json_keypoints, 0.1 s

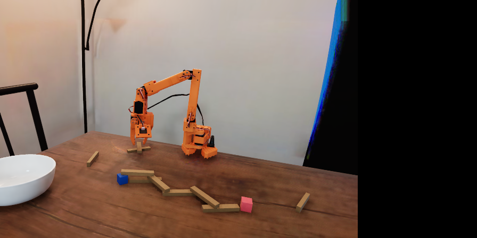R 36 -181 34, -1 0 -100, -48 88 1, 23. Camera 635 88 275, -94 -23 -24, -26 96 8
{"arm": {"points": [37.6, -181.1, 153.9, 46.2, -199.9, 33.7, 25.7, -162.1, 34.0]}}

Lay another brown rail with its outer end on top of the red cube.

{"arm": {"points": [36.0, -180.9, 153.8, 44.5, -199.3, 33.6, 24.1, -161.6, 34.0]}}
